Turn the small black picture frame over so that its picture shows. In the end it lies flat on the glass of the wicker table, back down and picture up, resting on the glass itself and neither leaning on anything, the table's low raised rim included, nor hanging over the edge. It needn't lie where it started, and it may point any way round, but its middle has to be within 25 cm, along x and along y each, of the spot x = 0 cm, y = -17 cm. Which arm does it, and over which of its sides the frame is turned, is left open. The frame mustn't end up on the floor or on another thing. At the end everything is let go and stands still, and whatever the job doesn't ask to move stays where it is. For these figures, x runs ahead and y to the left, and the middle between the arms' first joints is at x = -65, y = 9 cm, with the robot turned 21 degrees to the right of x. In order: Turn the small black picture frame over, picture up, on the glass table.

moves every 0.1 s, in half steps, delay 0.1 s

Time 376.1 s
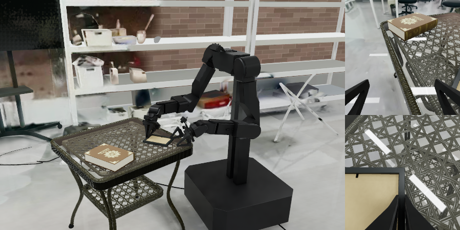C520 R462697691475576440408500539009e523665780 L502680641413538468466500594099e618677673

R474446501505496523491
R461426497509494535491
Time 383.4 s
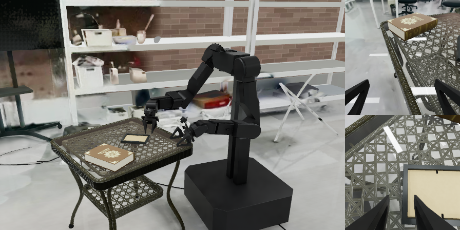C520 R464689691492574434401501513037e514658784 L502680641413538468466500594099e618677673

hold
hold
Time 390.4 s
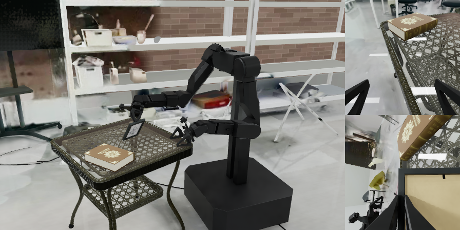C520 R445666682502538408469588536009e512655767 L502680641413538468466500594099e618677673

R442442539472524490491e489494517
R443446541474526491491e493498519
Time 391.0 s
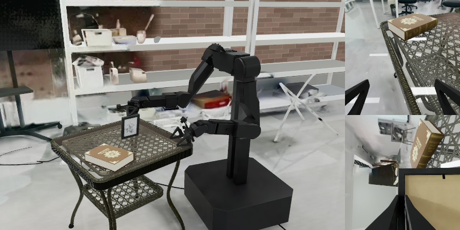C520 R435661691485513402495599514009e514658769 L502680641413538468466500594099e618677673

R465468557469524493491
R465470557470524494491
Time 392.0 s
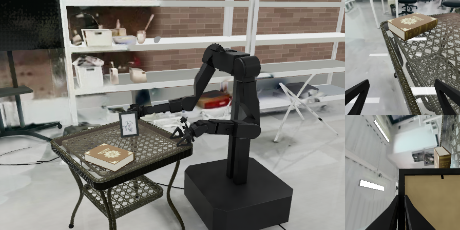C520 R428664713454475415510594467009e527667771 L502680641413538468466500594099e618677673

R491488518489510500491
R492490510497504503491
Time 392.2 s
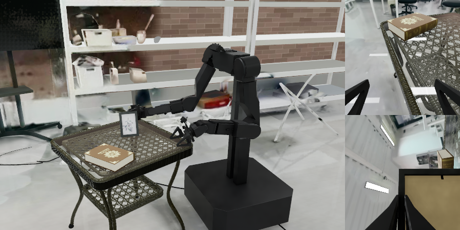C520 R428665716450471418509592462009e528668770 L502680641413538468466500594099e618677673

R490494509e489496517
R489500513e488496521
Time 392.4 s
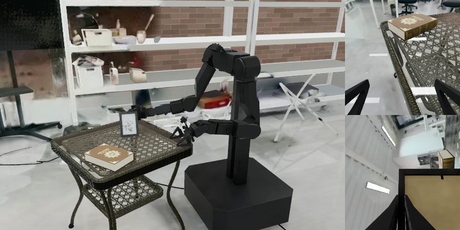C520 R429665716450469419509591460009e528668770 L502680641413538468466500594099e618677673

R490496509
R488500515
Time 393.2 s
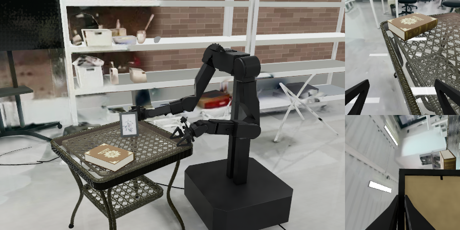C520 R429666717450467420507591458009e528667772 L502680641413538468466500594099e618677673

R487502512
R487502512
R487502512
R488502510
R487502512
R488502510
R487502512
R487502512
R488502510
R486502522506498500514
R483504534508496503512
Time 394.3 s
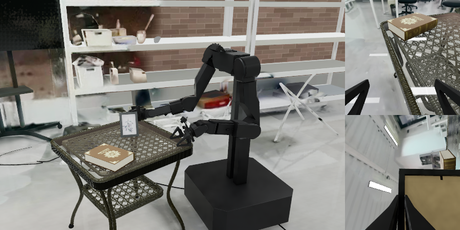C520 R429666717451467419508591459010e527667772 L502680641413538468466500594099e618677673

R479502548521494507521
R474480548531492515512
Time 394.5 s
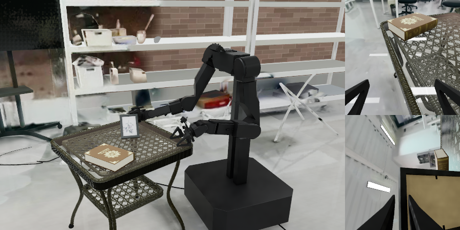C520 R429671720453472417511592462023e526667775 L502680641413538468466500594099e618677673

R472468549538492520518
R470466547537494522513
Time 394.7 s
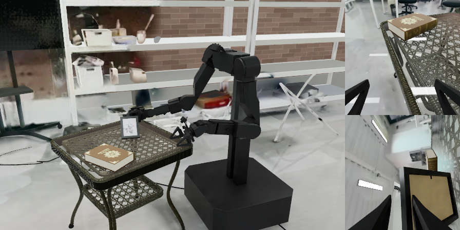C520 R429675723456481412511596474034e525666780 L502680641413538468466500594099e618677673

R473460539536492524519
R473462535537490522513
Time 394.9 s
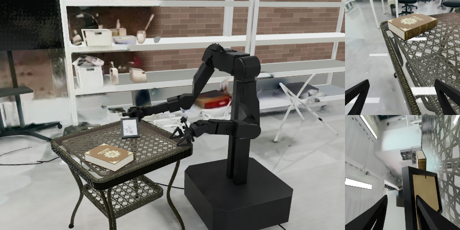C520 R428677727460492409510599487046e523665785 L502680641413538468466500594099e618677673

R468460529534490523518
R466458524534492523513
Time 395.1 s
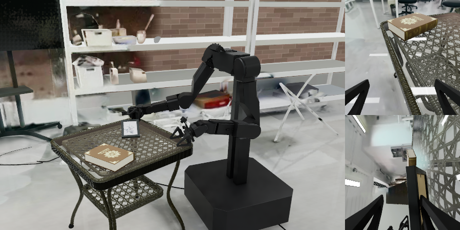C520 R429680730465503407507600500058e521664789 L502680641413538468466500594099e618677673

R467464514535492521519
R474472508536490519513
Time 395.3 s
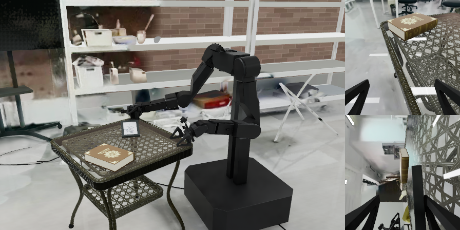C520 R428682731468513406504599513070e519662792 L502680641413538468466500594099e618677673

R472472501536490519517
R469468497536490519512
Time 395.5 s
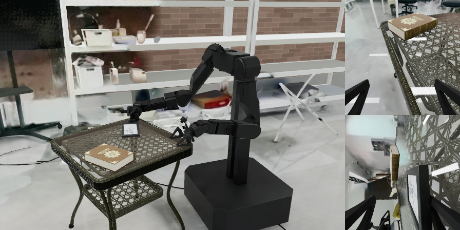C520 R428686732472525407501597526082e517660794 L502680641413538468466500594099e618677673

R470466496534490518513
R471466498528492516508
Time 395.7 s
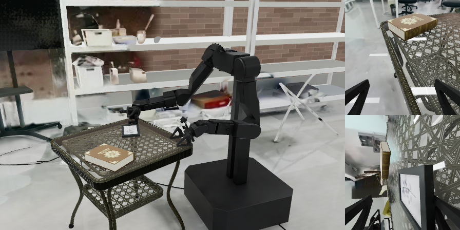C520 R428688731475536410498593538091e515659795 L502680641413538468466500594099e618677673

R470468500522494514505
R473474505522498514500
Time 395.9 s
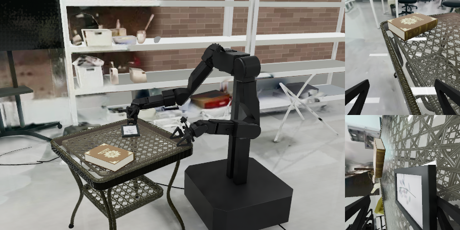C520 R428688730478543413495589545096e513657795 L502680641413538468466500594099e618677673

R474478508526500516500
R476478508524502515500
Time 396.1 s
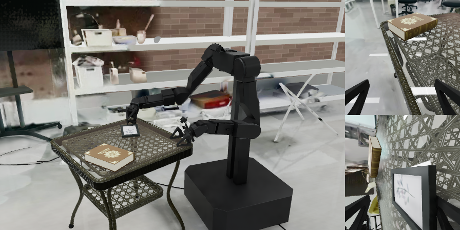C520 R427689729478549416492585552096e512656794 L502680641413538468466500594099e618677673

R477480517525502513500
R476482525527500514500
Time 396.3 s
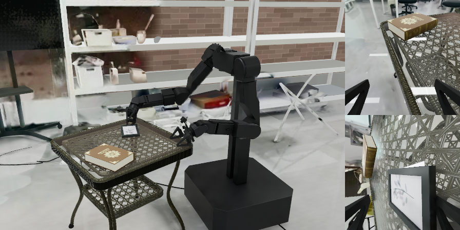C520 R427689729477555420490581558096e512656794 L502680641413538468466500594099e618677673

R475482534527500514500
R473480535517502511500
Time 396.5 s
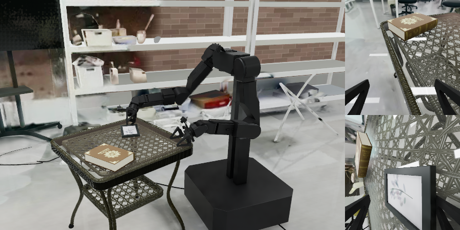C520 R427690728477560423488576564096e511655794 L502680641413538468466500594099e618677673

R473476533510504508500
R474476531506504508500
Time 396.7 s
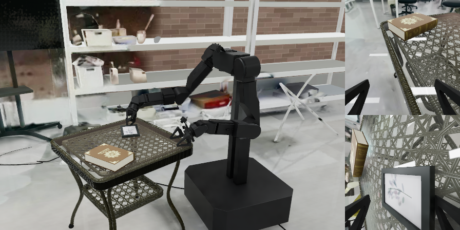C520 R427690729477563426487574566096e511655795 L502680641413538468466500594099e618677673

R475476527506504508500
R476476525506504508500
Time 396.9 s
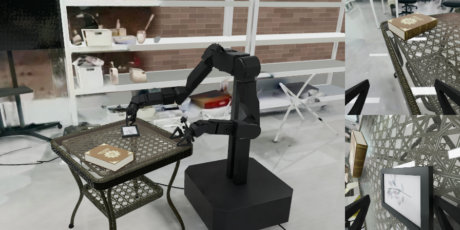C520 R427690730476563426487573567097e511654795 L502680641413538468466500594099e618677673

R479476518504502508500
R481476517504502508500
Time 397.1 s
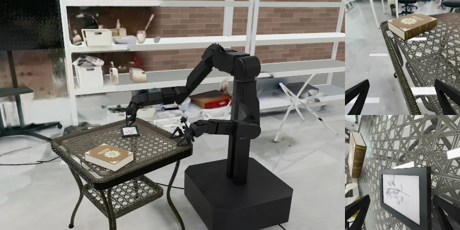C520 R426690731476564427487573568097e510654796 L502680641413538468466500594099e618677673

R487478506
R494480487
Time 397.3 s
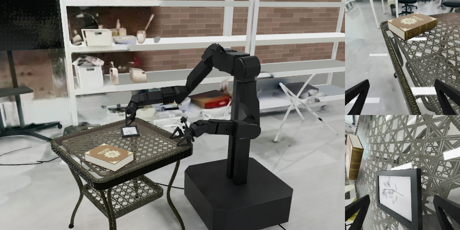C520 R425690735474565429488571569097e510654797 L502680641413538468466500594099e618677673

R495480483
R497482486
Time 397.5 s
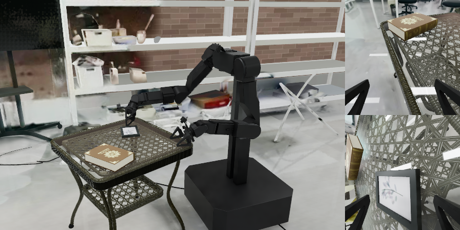C520 R425690735474565429488571570097e510654798 L502680641413538468466500594099e618677673

R497488490
R500496494
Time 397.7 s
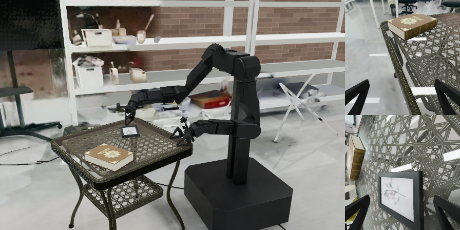C520 R424688734473565429487571569097e510653797 L502680641413538468466500594099e618677673

R501500496
R501500496
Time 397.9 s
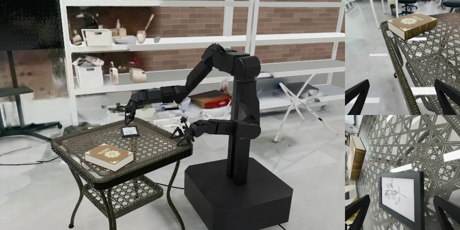C520 R424688734473565429487571569097e510653797 L502680641413538468466500594099e618677673

R501500496
R501500496
R501500496
R501500496
R501500496
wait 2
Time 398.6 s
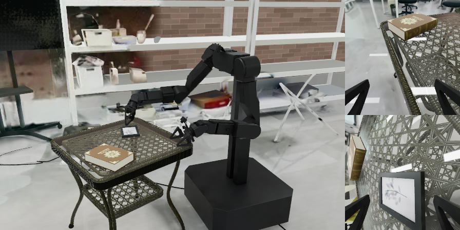C520 R424688734473564428486571569097e510653797 L502680641413538468466500594099e618677673

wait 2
R497500514512500502500
R494498528526500505500
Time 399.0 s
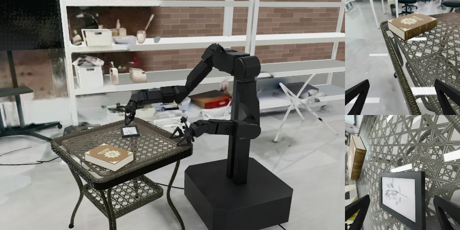C520 R424688734473566430486570570097e510653797 L502680641413538468466500594099e618677673

R500460534517500506500
R502424541505500504500
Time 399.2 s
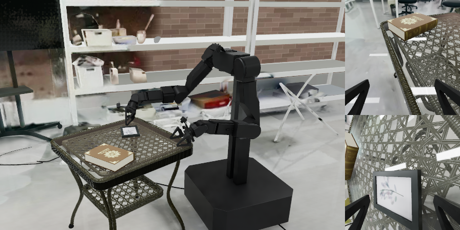C520 R425688734473571435486564575097e509653798 L502680641413538468466500594099e618677673

R501402549
R503400546
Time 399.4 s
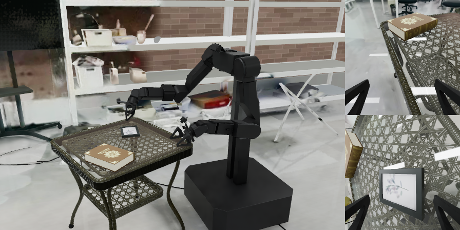C520 R426680737474572436485563576097e509652800 L502680641413538468466500594099e618677673

R499434532
R494472521498502506500
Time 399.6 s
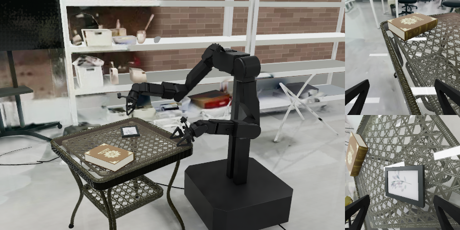C520 R427672739474572436484562577097e509651802 L502680641413538468466500594099e618677673

R496498518
R495500520
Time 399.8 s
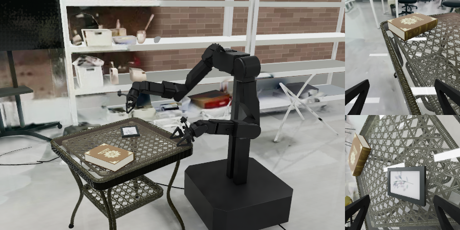C520 R427670739473572436483562576097e509651803 L502680641413538468466500594099e618677673

R495500520
R495500520
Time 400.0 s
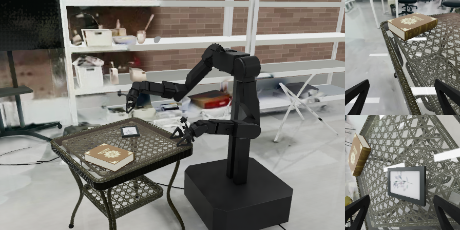C520 R427670739473571436483563576097e509651803 L502680641413538468466500594099e618677673

R496502518
R499502510
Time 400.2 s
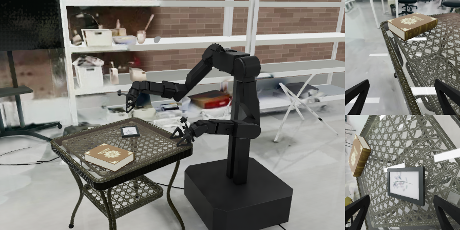C520 R426670741472571436484563576097e509651804 L502680641413538468466500594099e618677673

R501502504
hold
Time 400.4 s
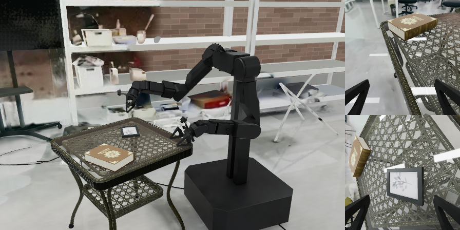C520 R426669741472571436484563576097e509651804 L502680641413538468466500594099e618677673

hold
hold
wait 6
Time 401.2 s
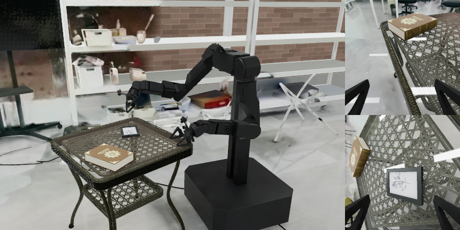C520 R426670742472571436484563576097e509651804 L502680641413538468466500594099e618677673

hold
hold
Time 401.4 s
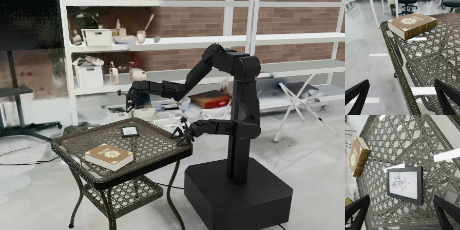C520 R426670742472571436484563576097e509651804 L502680641413538468466500594099e618677673

hold
hold
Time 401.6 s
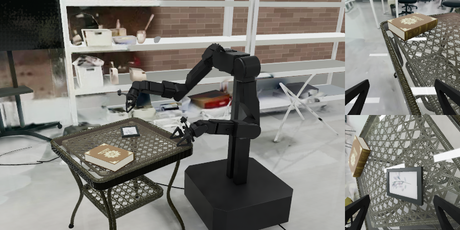C520 R426670742472571436484563576097e509651804 L502680641413538468466500594099e618677673

hold
hold
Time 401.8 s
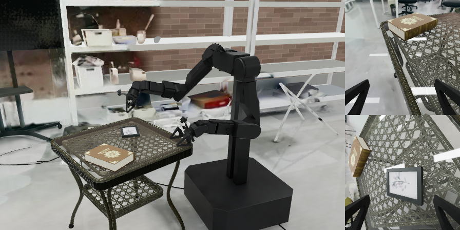C520 R426670742472571436484563576097e509651804 L502680641413538468466500594099e618677673

done
